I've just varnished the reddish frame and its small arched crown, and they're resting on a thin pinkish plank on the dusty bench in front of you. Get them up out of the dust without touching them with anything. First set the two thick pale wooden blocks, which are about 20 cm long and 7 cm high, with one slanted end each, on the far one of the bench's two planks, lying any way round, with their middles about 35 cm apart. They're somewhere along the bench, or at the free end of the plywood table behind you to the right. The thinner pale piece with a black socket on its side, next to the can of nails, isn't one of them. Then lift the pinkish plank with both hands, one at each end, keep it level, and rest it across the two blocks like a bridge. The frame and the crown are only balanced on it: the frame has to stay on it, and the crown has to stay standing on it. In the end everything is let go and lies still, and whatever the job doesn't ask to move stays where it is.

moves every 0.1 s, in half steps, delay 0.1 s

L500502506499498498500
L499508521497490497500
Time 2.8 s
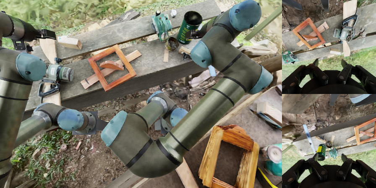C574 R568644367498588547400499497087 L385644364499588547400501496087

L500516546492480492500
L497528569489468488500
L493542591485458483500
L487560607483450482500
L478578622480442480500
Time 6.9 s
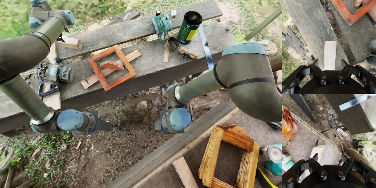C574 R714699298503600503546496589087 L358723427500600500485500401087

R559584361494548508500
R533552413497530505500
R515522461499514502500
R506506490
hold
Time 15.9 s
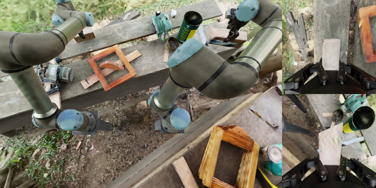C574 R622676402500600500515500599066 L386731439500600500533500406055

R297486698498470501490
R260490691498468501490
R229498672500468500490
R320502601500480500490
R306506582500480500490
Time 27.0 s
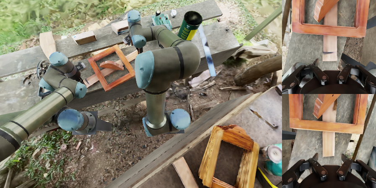C574 R491734409500600500443500582087 L395734341500600500557500418087

R503536497 L504532499
R505538497 L504532499
R503532497 L504526499
R503530497 L504524499
R503530497 L502522499
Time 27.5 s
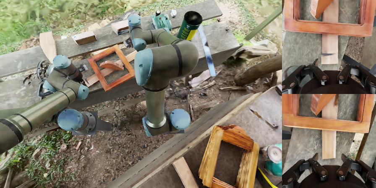C574 R492741409500600500443500582087 L396741341500600500557500418087

R503532495 L502524499
R503528495 L502520501
R501524498498500501483 L502520499500500500494
R501522498498500501483 L500518500500500500494
R501520498498500501484 L500516500500500500495
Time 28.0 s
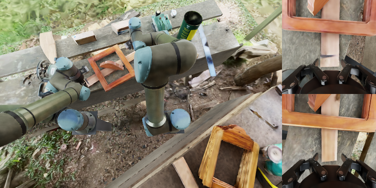C574 R492746408500600500443500582071 L396746341500600500557500418081

R501518498 L501512502
R501518498 L500510500
R501512496500500500460 L500506500500500500460
R499506496500500500460 L500502500500500500460
R499500496500500500460 L500498500500500500460
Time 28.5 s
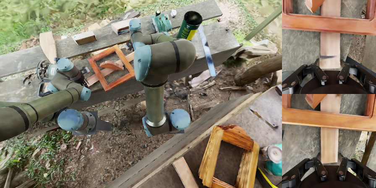C574 R492748408500600500443500582063 L396748341500600500557500418074

R499498498498500501460 L500496500500500500460
R499494498498500501460 L500492500500500500460
R500492500500500500460 L501490502500500500460
R500486500 L503484503
R500482500 L503482503
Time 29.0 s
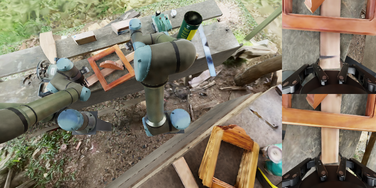C574 R492747408500600500443500582063 L396746341500600500557500418074

R500476500 L502476501
R500472500 L501474502
R500480500 L501480502
R500490500 L501490502
hold
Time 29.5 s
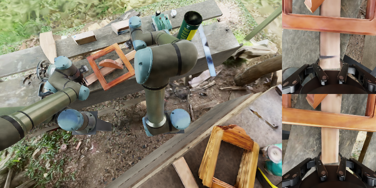C574 R492743408500600500443500582063 L396742341500600500557500418074

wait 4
R501496504 L502496508
R502492508 L501492512
R504486514 L501484520
R502482516 L500482525500502500490
R503480518500502500490 L501480527
R502484514 L499486521
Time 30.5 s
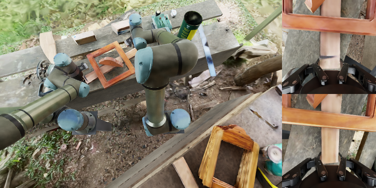C574 R493740411500600500444500583063 L396739345500600500557500418074

R504486514 L499484521500502500490
R504484515 L500482523
R505480517498502501490 L501480527500504500490
R503480518 L501482527
R503482518498504501490 L501482527
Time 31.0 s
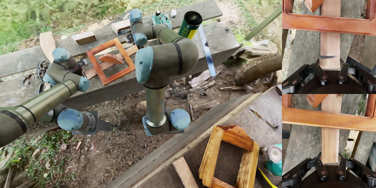C574 R494735415500600500445500583063 L396735350500600500555500417074

R503484518 L499480527
R502484516 L498480525500502500490
R502484516 L498480525
R502486516500502500490 L500482525
R503486518 L501482527500504500490
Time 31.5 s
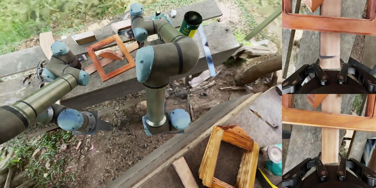C574 R494730419500600500446500584063 L395731356500600500554500416074

R503486518 L499482527
R503486518498502501490 L499480527
R503488520 L499484527
R503490520498502501490 L499486529500502500490
R501492520500504500490 L498488532
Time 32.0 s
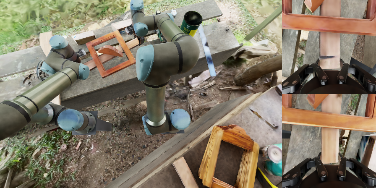C574 R495726424500600500447500585063 L395727362500600500553500415074

R501492518 L497488530500504500490
R501494520 L498490532
R502496522498502501490 L498494532
R502500522 L498496532500504500490
R501500520498502501490 L497496530
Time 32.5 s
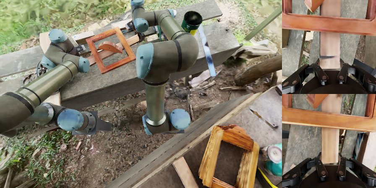C574 R495724429500600500449500586063 L394725369500600500551500414074

R501502520 L498496532
R500502523500504500490 L496498532500502500490
R500504523 L495500534
R499504521 L494500533500504500490
R499504521498502501490 L496502532
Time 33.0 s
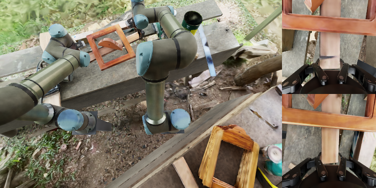C574 R496723434500600500451500587063 L393724377500600500549500413074

R499506521498504501490 L494502533
R500506523 L495502534500504500490
R499506521 L494500533
R497504521500502500490 L494500531
R497504519 L494502531500502500490
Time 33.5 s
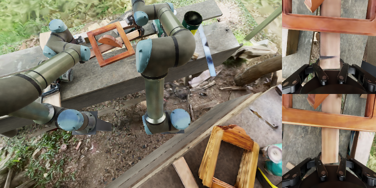C574 R496724439500600500453500588063 L392724384500600500547500412074

R497504521500504500490 L492502531
R497504519 L494502531500504500490
R495506520 L492500531
R495506520498504501490 L491502529
R493506520 L490502532500504500490
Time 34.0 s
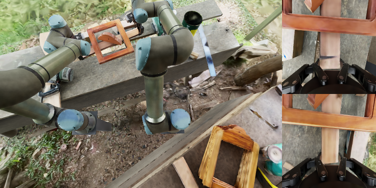C574 R495723444500600500455500589063 L390724391500600500545500411074

R494504518 L491502529
R492504519500502500490 L489500530
R492504519 L491500527500502500490
R491506521500504500490 L487502530500504500490
R492506519 L489502530
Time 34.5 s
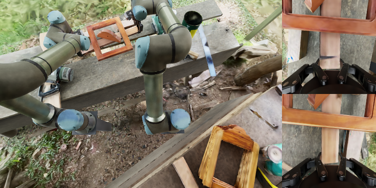C574 R493723448500600500457499590063 L388724398500600500544500410074

R492506519 L489502530
R492504519498502499490 L489502528498502501490
R489504520 L487502528
R490506517498504501490 L487502528500504500490
R490506517 L487502528
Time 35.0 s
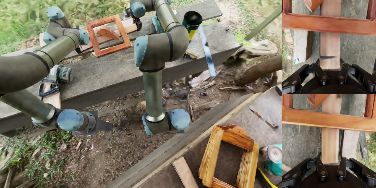C574 R492723453500600500458500591063 L385725404500600500542500409074

R490506517 L487502530
R489504521500502500490 L487502530500504500490
R490506517 L487502528
R488506518499504498490 L484502527
R488506518 L486502526500504500490
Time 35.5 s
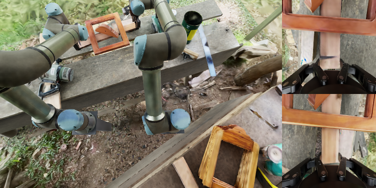C574 R489723457500600500460500592063 L382725411500600500540500408074

R488506518 L485502529
R490506517498502501490 L485502529
R488506518 L485502529498502501490
R486506516500504500490 L484502527
R486506516 L482502527500504500490
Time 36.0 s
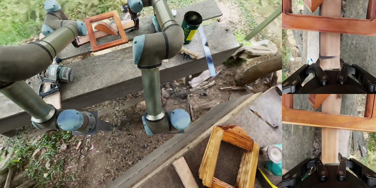C574 R487723462500600500462500593063 L378725417500600500538500407074

R486504516 L484502527
R486504518498502501490 L484502527
R488506518 L484502527500502500490
R486506516498504501490 L484502525
R489506513 L486500524500504500490
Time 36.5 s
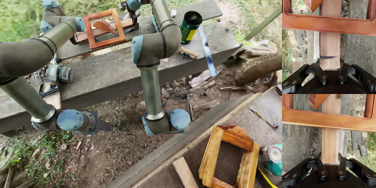C574 R484723466500600500464500593063 L375725423500600500536500407074

R490506509 L489500520
R492508508 L490502517
R492508510 L491504515
R490506511 L490504517
R492506508500502500490 L489502515
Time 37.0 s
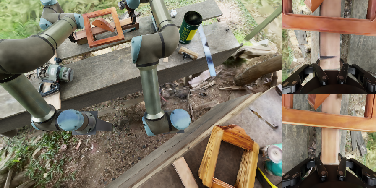C574 R482723468500600500465500594063 L372725428500600500535500406074

R491506506 L491502513498502501490
R493508506 L493502512
R494506508 L494504510
R495506505 L496504507
R495508503 L497506505
